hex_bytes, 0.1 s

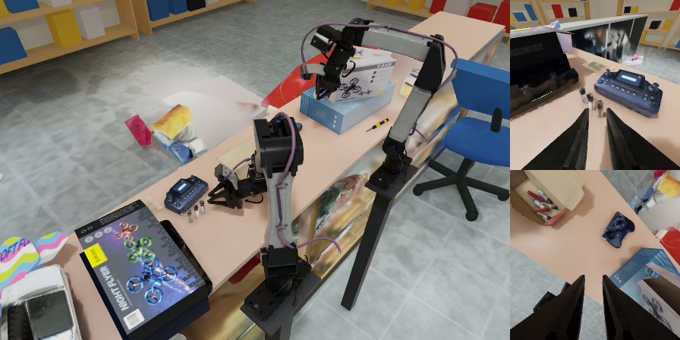R 221 610 1088, -29 94 15, 4 -15 99, 23. L -131 786 763, -94 33 -4, -3 3 100, 23. Camera 857, 0 66 75, 100 0 0

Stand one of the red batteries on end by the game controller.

85C7A785C81E7EB773BDF8747DF7D37AB7B183ABF6
